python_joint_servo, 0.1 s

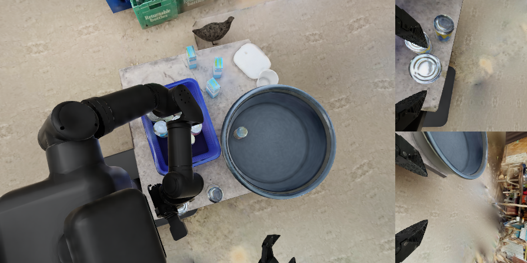R joints 7 -8 -19 -116 12 46 41, 482 -348 205, 78 19 -59, 25 -97 1, 95. L joints 130 163 83 -122 102 63 65, 109 -92 162, 6 -33 -94, -99 -17 0, 94. Camera 239 81 1113, 4 11 -99, 95 -30 1
right.servo_j([0.125, -0.136, -0.331, -2.018, 0.204, 0.811, 0.714])
right.gripper.move(0.095)
left.servo_j([2.272, 2.842, 1.452, -2.123, 1.773, 1.093, 1.126])
left.gripper.move(0.094)

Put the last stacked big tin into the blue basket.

left.servo_j([2.278, 2.839, 1.447, -2.118, 1.755, 1.091, 1.115])
left.gripper.move(0.093)
